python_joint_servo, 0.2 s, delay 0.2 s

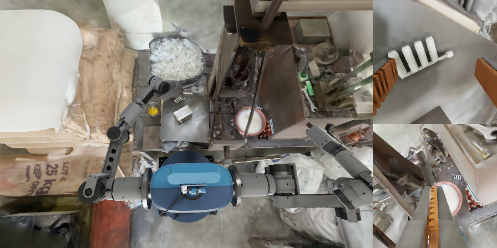R joints 92 6 -116 -63 -122 -107, 219 -482 506, 78 3 -62, -31 -84 -44, 0. L joints -5 102 -26 -107 73 -54, 535 53 146, 14 -41 -90, 25 -87 43, 57. Camera 17 27 1223, 30 -2 -96, -3 -100 1
right.servo_j([1.610, 0.104, -2.026, -1.106, -2.136, -1.861])
right.gripper.move(0.000)
left.servo_j([-0.089, 1.788, -0.457, -1.874, 1.267, -0.935])
left.gripper.move(0.057)

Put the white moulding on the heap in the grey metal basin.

left.servo_j([-0.067, 1.736, -0.582, -1.798, 1.219, -0.547])
left.gripper.move(0.058)
